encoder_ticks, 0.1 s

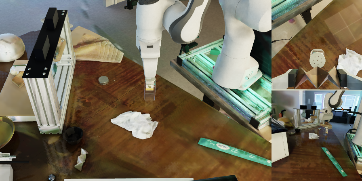R joints -7 -5 -10 -161 -2 155 -119, 358 -101 147, -1 0 -100, 50 87 0, 64. Camera 883 637 855, -40 -63 -67, -84 54 0
1972,1987,1939,216,2022,3812,693,64

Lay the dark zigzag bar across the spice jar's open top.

1968,1984,1939,211,2015,3817,696,62
